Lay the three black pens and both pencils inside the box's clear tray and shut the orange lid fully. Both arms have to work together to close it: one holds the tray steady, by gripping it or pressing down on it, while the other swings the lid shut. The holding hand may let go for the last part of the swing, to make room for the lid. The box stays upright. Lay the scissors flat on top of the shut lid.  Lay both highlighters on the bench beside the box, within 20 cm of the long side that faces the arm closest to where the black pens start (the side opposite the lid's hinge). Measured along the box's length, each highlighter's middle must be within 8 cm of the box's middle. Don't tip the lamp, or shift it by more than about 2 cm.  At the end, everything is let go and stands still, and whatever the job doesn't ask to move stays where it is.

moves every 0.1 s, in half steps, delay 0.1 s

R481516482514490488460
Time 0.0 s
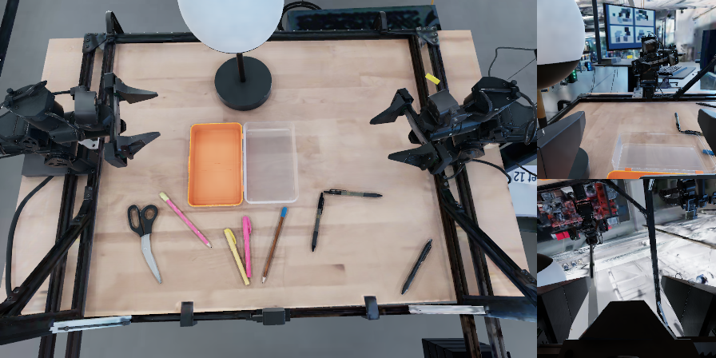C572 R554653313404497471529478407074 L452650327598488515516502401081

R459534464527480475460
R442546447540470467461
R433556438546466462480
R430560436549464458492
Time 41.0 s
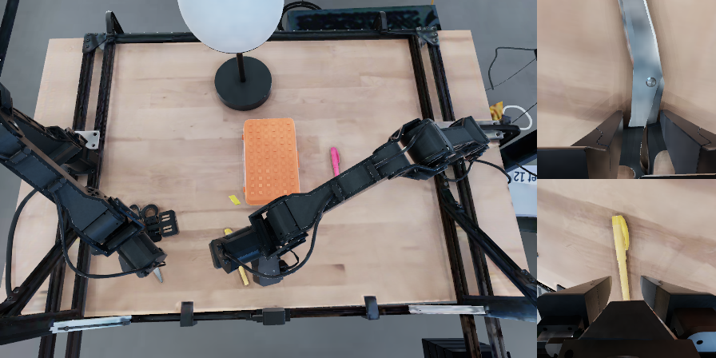C572 R485700266465593490590537525032 L429709276502600498404501474027

R490502498
hold
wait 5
R501518498
R502534501498502499500
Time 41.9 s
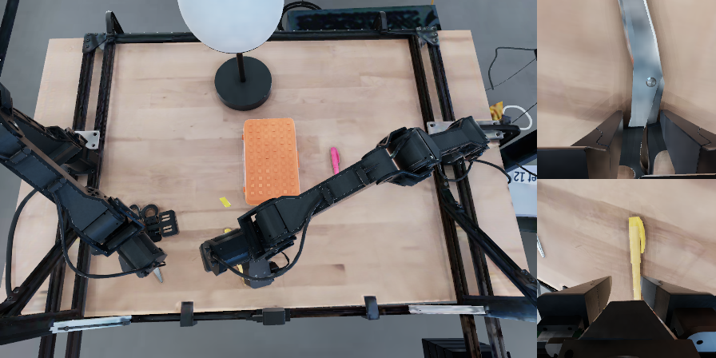C572 R484702265465593490590536525032 L429709276502600498404501474027

R503536500
R500526500
R500514500500500500488
R500514500500500500488
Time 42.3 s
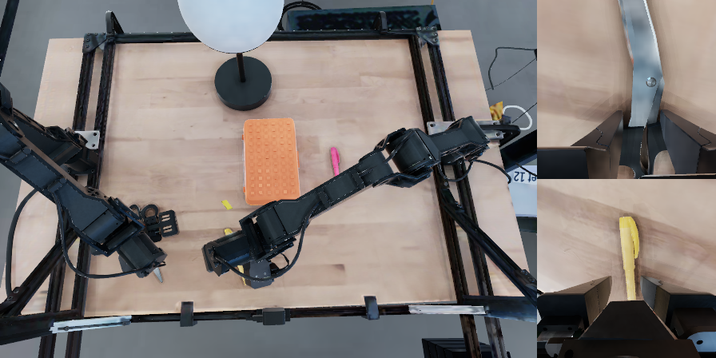C572 R483705265464593489590537524025 L429709276502600498404501474027

R500512500501500498472
R500512500501500498478
R500508500500500500490
R502506501500500500492
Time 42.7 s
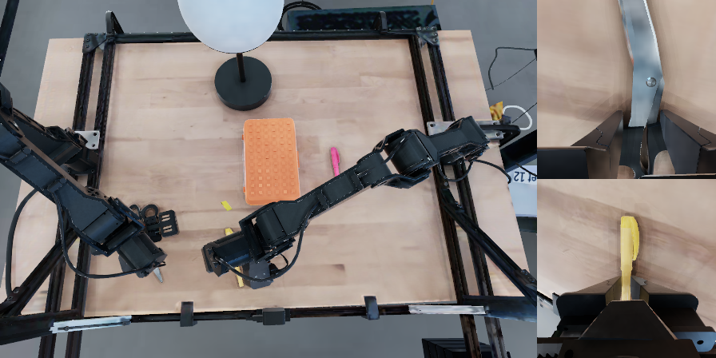C572 R483706265464593489589537524008 L429709276502600498404501474027

R502506501501500498492
R503506502501500498492
R502504501
R503508502
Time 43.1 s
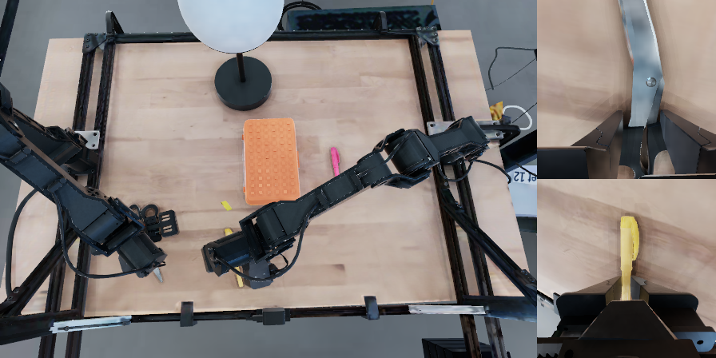C572 R483706265464593489589538524008 L429709276502600498404501474027

R502504501
R502506501
R502504501
R502506501
R508472503501502498492 L510476507
R515438503501504498492 L518452513
R553442508500508500492 L555452536
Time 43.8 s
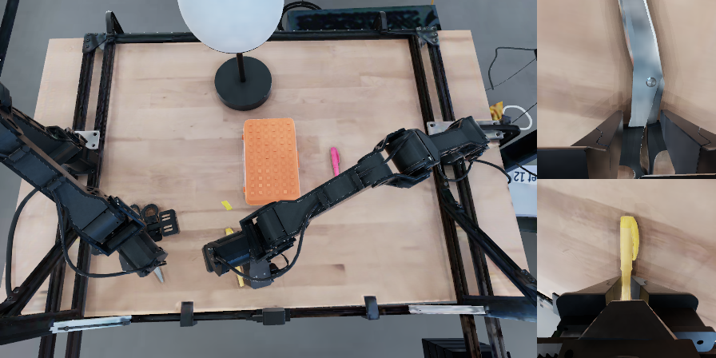C572 R485703266467594491591535524008 L430705277501600498404500473027

R588456510499510502492 L583464556501502498490
R623486513499510502492 L605472569
R638500516500510500492 L607472570500502497490
R640502527499510502492 L609472574
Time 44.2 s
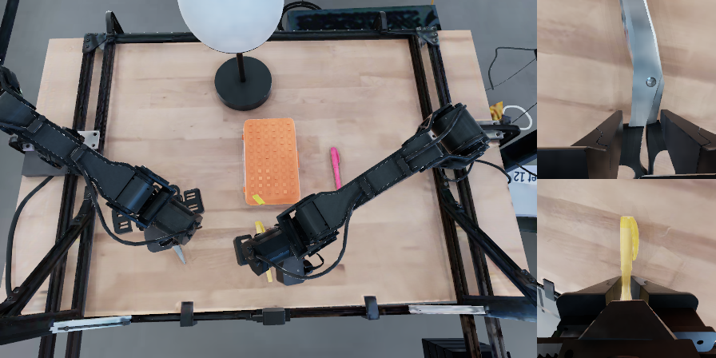C572 R511698269465593493592536517008 L452698291502600497403501474027

R637504538499510502492 L609472574500504497490
R627504560499510502492 L609472571
R619506574499510502492 L609472571
R604506595500510500492 L609470574500502497490
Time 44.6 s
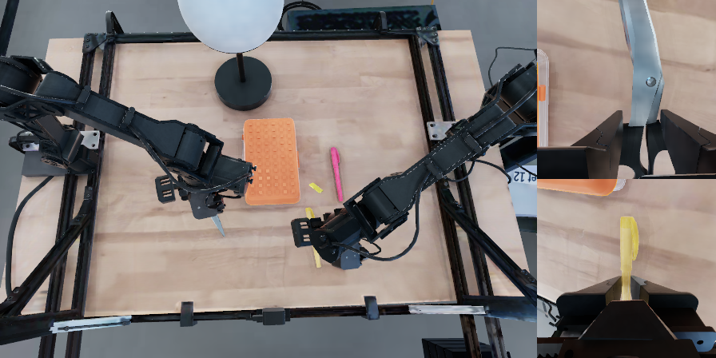C572 R534698279464593495592537511008 L471693303502600496403501475027

R592506606500510500492 L610472573
R578504618499512502492 L607474570
R573504622499510502492 L604474571501500498490
R561504609499508502492 L587478561
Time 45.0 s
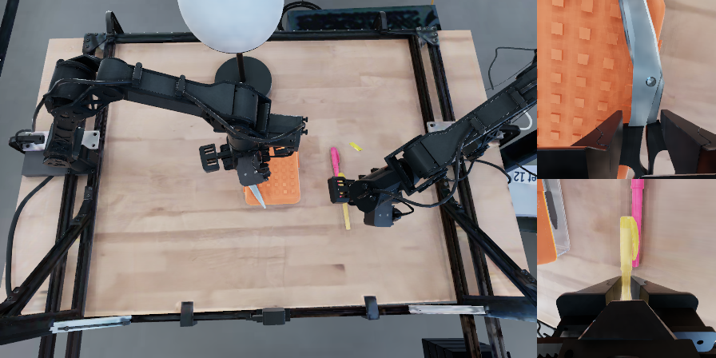C572 R551699303463593497593537504008 L493688318503600495403502476027

R552506593500508500492 L570484549500502497490
R531524553 L539514525499502502490
R513542524 L516538511500500507490
R502528504500498503514 L503532502500500507516
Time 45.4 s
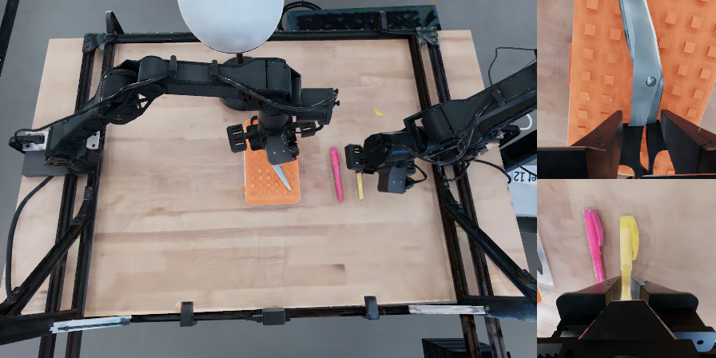C572 R558704315463593499593537501009 L502691324501600495403500477027

R497508500500500503514 L502510501500500503516
R498500499500500500511 L500498500500500500514
hold
R496496499
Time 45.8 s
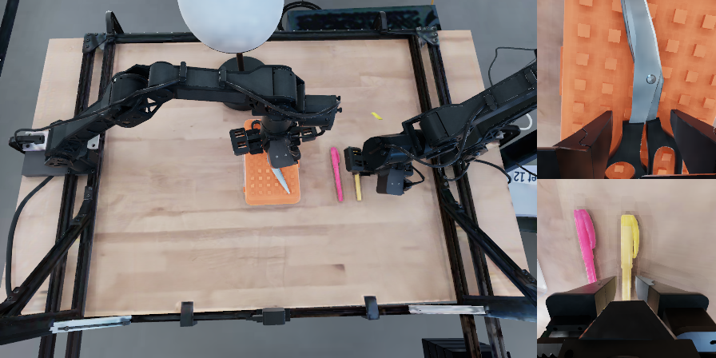C572 R558705315463593499593537501021 L502692324500600495403499477041

hold
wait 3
R503470500 L497474500501500496500
R508440499 L496446499501500491500
R540430492500500486524 L459440496500500497500
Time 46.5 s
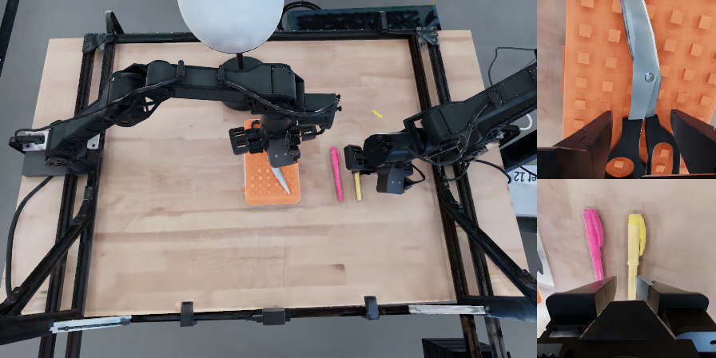C572 R559699315462593498593538501021 L502687324503600495403502477041

R575436484502500470524 L424452493499500504500
R573450483502500470515 L396466491500500507500
R565464487501500474500 L388470490
R530480492501500488500 L406478491
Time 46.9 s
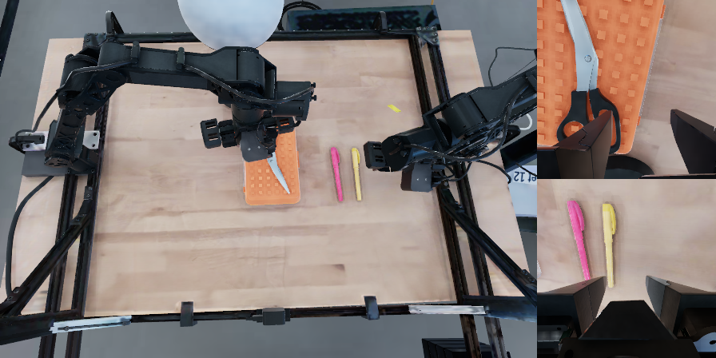C572 R571689312480598500598520501044 L483678322500600496403499477041

R510494497 L430484492
L463492496
L488498499
hold
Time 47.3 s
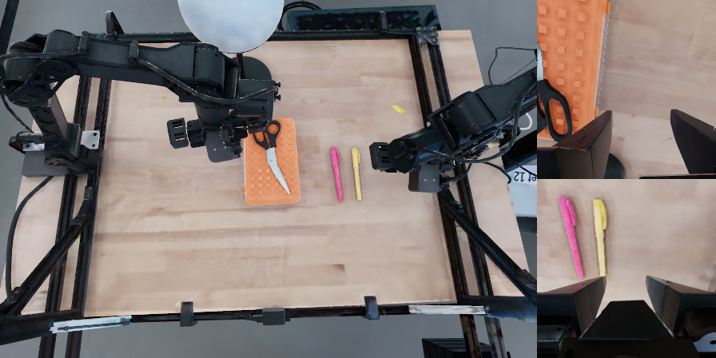C572 R573688311482598500598518502044 L474675321501600496403500477041

hold
hold
hold
hold
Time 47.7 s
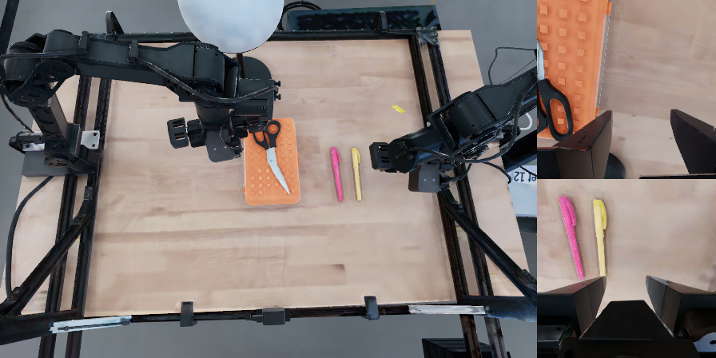C572 R573688311482598500598518502044 L474675321501600496403500477041

hold
hold
hold
hold
